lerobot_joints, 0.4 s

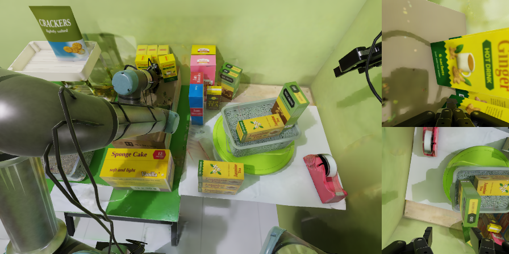R joints 63 -110 101 -99 -75 -39, 462 -313 424, 38 11 -92, -24 97 2, 57. L joints 73 -59 112 -193 -86 87, 735 240 131, 75 -16 -65, 63 -14 76, 0. Camera 73 37 771, 53 6 -85, 5 -100 -4
{"right_j1.pos": 62.9, "right_j2.pos": -110.0, "right_j3.pos": 101.1, "right_j4.pos": -98.6, "right_j5.pos": -74.5, "right_j6.pos": -38.5, "right_grip.pos": 65, "left_j1.pos": 73.1, "left_j2.pos": -58.6, "left_j3.pos": 112.1, "left_j4.pos": -192.9, "left_j5.pos": -86.3, "left_j6.pos": 87.4, "left_grip.pos": 0}

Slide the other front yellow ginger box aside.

{"right_j1.pos": 62.9, "right_j2.pos": -110.0, "right_j3.pos": 101.1, "right_j4.pos": -98.7, "right_j5.pos": -74.5, "right_j6.pos": -38.5, "right_grip.pos": 65, "left_j1.pos": 69.2, "left_j2.pos": -57.8, "left_j3.pos": 109.8, "left_j4.pos": -188.5, "left_j5.pos": -70.5, "left_j6.pos": 72.6, "left_grip.pos": 0}
